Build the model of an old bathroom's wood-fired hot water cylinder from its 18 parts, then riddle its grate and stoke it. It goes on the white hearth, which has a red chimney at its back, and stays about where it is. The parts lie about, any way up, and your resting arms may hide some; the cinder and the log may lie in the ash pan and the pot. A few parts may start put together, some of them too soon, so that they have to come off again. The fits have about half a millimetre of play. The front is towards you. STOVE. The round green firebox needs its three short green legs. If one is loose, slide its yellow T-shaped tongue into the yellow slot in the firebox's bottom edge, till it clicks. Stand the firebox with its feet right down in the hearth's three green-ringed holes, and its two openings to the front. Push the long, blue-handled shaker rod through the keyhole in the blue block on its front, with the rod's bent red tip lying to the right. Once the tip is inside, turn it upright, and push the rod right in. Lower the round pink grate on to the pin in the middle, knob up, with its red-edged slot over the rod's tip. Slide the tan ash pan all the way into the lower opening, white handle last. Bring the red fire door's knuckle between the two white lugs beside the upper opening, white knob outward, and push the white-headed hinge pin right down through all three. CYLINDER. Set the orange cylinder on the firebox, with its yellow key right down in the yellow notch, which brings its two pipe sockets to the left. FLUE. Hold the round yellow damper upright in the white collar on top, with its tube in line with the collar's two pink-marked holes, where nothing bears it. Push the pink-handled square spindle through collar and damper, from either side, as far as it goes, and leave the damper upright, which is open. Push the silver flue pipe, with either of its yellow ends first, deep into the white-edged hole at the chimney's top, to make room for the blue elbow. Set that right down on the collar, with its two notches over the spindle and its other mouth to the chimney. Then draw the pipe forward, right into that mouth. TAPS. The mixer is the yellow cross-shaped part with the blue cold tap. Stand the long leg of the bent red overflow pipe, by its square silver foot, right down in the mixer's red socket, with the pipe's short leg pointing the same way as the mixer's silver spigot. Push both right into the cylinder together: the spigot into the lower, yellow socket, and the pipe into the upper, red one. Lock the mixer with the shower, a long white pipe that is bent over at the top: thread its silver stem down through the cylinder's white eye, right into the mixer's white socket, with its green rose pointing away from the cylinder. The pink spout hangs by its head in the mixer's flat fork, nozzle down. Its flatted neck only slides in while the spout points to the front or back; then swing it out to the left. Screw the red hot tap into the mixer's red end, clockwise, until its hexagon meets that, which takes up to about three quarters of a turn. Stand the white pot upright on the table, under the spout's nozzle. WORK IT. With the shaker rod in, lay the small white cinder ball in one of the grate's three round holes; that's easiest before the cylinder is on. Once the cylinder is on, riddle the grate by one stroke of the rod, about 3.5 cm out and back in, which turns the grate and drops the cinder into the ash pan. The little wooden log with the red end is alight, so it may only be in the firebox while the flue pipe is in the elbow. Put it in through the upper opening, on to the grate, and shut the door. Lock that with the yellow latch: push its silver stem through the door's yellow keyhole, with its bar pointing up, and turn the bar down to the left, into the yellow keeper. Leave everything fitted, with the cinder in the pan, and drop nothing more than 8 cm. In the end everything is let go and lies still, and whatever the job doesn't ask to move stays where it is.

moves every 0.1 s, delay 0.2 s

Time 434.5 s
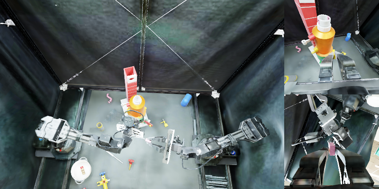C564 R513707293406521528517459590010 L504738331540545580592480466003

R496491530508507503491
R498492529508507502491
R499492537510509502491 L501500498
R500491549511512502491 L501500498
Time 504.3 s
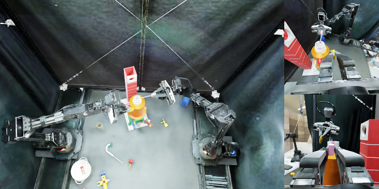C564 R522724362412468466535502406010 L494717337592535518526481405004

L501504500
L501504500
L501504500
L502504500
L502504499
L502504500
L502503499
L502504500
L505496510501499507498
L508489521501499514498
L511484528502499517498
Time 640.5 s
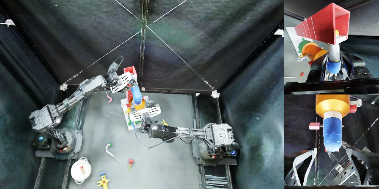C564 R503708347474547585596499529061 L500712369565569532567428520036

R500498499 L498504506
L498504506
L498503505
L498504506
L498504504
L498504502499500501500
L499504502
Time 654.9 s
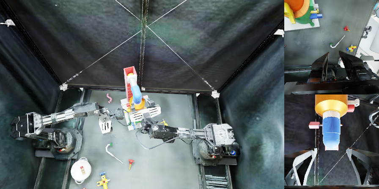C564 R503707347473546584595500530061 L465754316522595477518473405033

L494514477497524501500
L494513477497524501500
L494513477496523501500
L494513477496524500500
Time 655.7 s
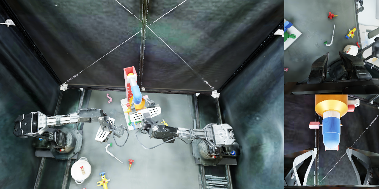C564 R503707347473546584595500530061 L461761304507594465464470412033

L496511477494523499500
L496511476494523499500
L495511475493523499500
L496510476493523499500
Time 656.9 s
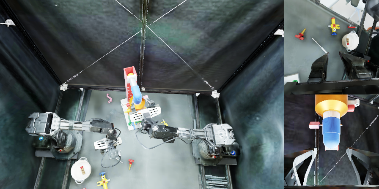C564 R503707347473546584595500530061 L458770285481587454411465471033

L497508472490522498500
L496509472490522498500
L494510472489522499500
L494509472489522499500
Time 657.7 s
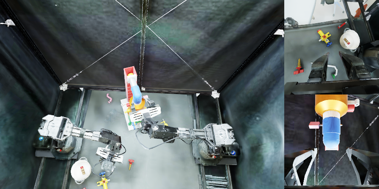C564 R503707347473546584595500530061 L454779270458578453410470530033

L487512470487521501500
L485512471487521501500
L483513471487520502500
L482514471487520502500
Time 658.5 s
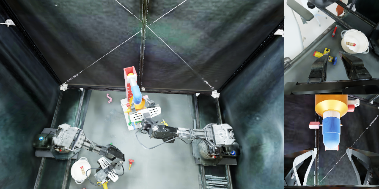C564 R503707347473546584595500530061 L445791253435565460438484577033

L481509480490513503500
L484507484492510503500
L486505487493508503500
L487504489495507503500
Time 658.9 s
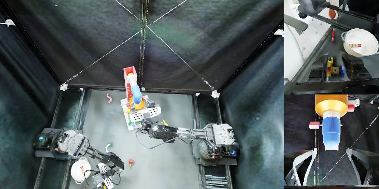C564 R503707347473546584595500530061 L438796247426558465453493588033

L488501490495506503500
L489501491496506502500
L490500491496506502500
L490501491496505502500
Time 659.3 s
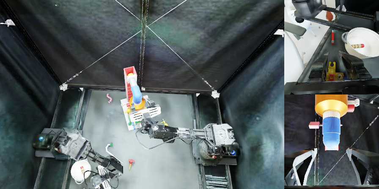C564 R503707347473546584595500530061 L435799245422554468460496591033

L491500492496504502500
L493498495498503501500
L495496496
L496496497
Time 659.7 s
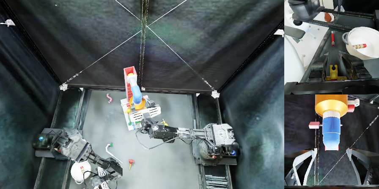C564 R503707347473546584595500530061 L433800244420552470464498593033

L496496497
L496496497
L496496497
L497496497
L496495497
L496495496
L497496497
L498496497
L497496497
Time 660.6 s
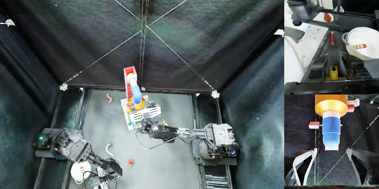C564 R503707347473546584595500530061 L432800244420552471465498594033

L498496497
L498496497
L498496497
L497497497
L497496497
L498497498
L498497498
L499497498
L499497498
L499497498
L499497498
L499497498
L499498499
L500497499
L500498500
L500498499
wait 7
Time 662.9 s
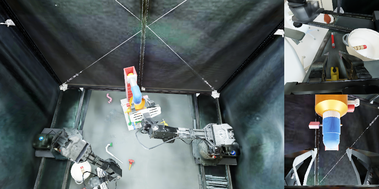C564 R503707347473546584595500530061 L432799243419552471465499594033

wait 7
L491505498
L484508495
L483508495
L484507496
L486507497
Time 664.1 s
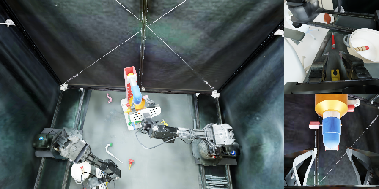C564 R503707347473546584595500530061 L429800242420552471465499594033

L486507497
L490505499
L491505500
L491506500501499502500
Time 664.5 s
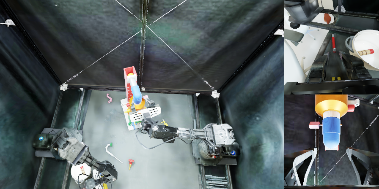C564 R503707347473546584595500530061 L425803240420552471465500594033

L490506500
L491506501
L495504501
L498502502
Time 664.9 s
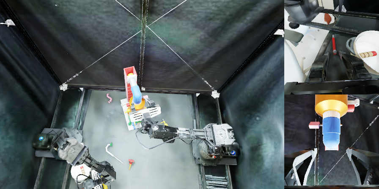C564 R503707347473546584595500530061 L424804239420552470465500594033

L499502502
L499502502
L499502502
L499502501
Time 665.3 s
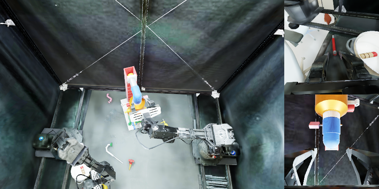C564 R503707347473546584595500530061 L423804239420552470465500594033

L499503501
L500503502
L499503501
L500503502
L500503501
L500503502
L499503501
L499503501
L500502501
L500502501
L499502501
L499503501500500500468
L500502501500500500468
L500502501501500500483
L499502501501500501491
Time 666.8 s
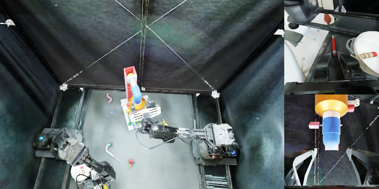C564 R503707347473546584595500530061 L423804239420552470465499594015

L499502501500500501491
L499502501500500500491
L500502501
L499502501
L499502501
L500502501
L500502501
L499502502
L500502501
L499502501
L499502501
L499502501
L500502501
hold
L500502501
L499502501
L500502502
hold
L500485501
L500468501
L500465501504496502491
L501470501507492503491
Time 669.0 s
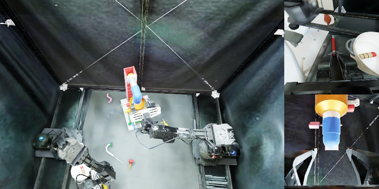C564 R503707347473546584595500530061 L423801239420552470465499594011

L502480502510487504491
L502484502513485505491
L504487503514483506491
L505488503514483506491
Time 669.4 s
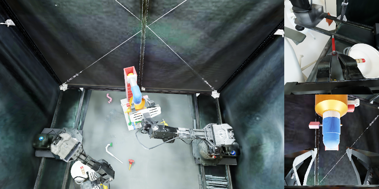C564 R503707347473546584595500530061 L423792239421552468456489589011

L506487503514483506491
L506487503514484506491
L507487503514483505491
L507488504514483505491
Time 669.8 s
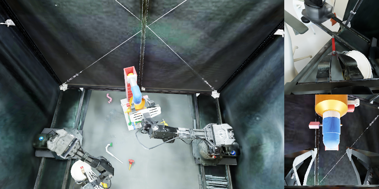C564 R503707347473546584595500530061 L425788239425554462441470575011

L508488504514483505491
L508488504514483506491
L510488504514484505491
L513487504513484504491
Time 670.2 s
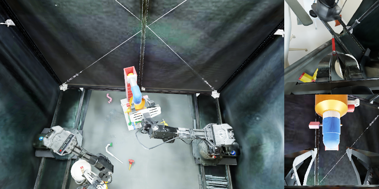C564 R503707347473546584595500530061 L427784240429557458430453554011

L515487503513484503491
L515487503513483503491
L515487503514483504491
L516488504514484504491
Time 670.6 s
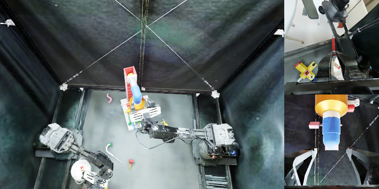C564 R503707347473546584595500530061 L430780241434560455425440530011

L516488504513484503491
L515488504513484503491
L515488504513484503491
L516488504513484504491
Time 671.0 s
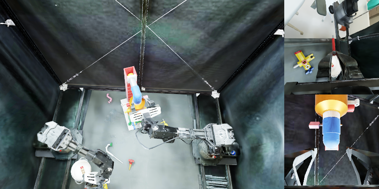C564 R503707347473546584595500530061 L434776242439565454426432502011

L516488505514484504491
L516488504514484503491
L515489504513484503491
L516490504513484503491
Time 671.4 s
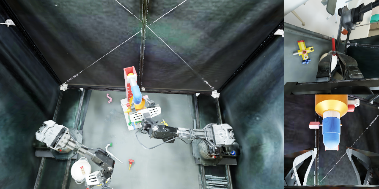C564 R503707347473546584595500530061 L438773243444569455433430475011

L516490505513484503491
L516490505514483503491
L516492505514484504491
L516495504514484504491
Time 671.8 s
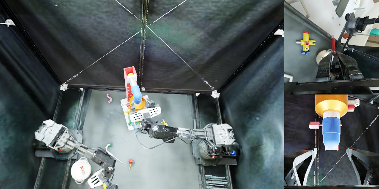C564 R503707347473546584595500530061 L442771245448574458445433450011

L514496503514485504491
L513497503514485504491
L513498503515485504491
L513498503515485504491
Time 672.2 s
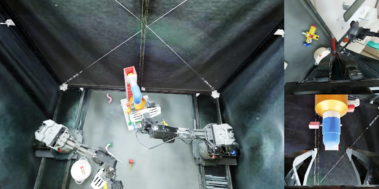C564 R503707347473546584595500530061 L446769246451579462461441429011

L512499502515485505491
L511499501514485505491
L511500501514485504491
L510501501514485504491
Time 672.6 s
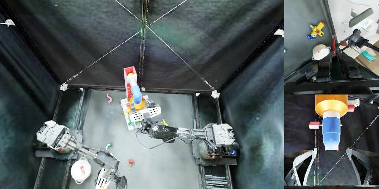C564 R503707347473546584595500530061 L449768248453582467481455413011

L509502501515485504491
L509503500515486504491
L509504501515486505491
L508504501515485505491
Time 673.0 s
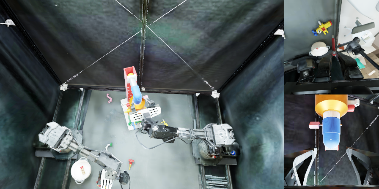C564 R503707347473546584595500530061 L452768249454585473502471404011

L507506501515485504491
L506507500515485504491
L504509500511490503491
L503510499506494502491
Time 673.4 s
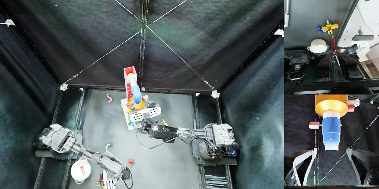C564 R503707347473546584595500530061 L454770250453586480523490403011

L502510500504496501491
L502510499504497501491
L500511500504497501491
L500509500503498501491
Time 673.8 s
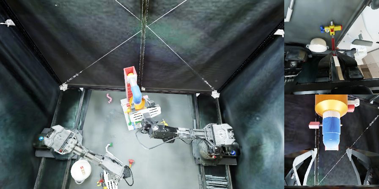C564 R503707347473546584595500530061 L454772250452586483531498405011

L500505499
L501501499500500500491
hold
hold
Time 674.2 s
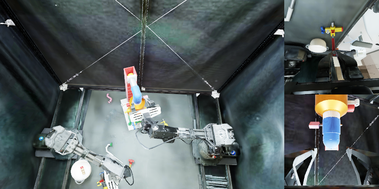C564 R503707347473546584595500530061 L455774250452586484533500405011

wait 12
L500505500501500500491
L500510500
L499512499502501500491
L498509500
L497509501
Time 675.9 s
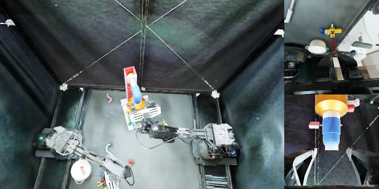C564 R503707347473546584595500530061 L455776249453587484533501405011

L497510501
L496510502
L497506502
L498501502500500501491
